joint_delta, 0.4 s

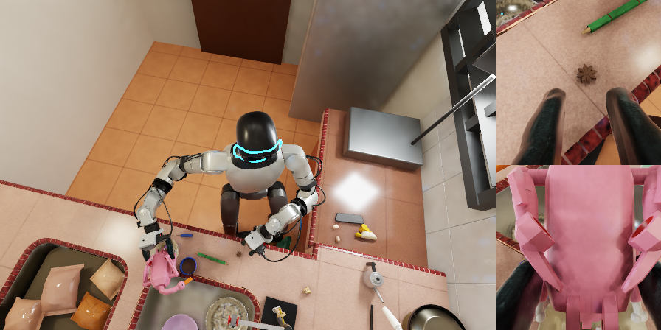R joints 15 -53 -35 3 42 28 42, 271 -359 217, 89 17 -42, 18 -98 -2, 62. L joints -38 22 -37 -24 -46 71 1, 259 -51 149, 35 -64 -68, -87 -50 2, 29. Camera 371 -66 1127, -43 5 -90, 12 99 0

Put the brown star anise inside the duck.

R509550493503487434505458 L499492450551542433479501
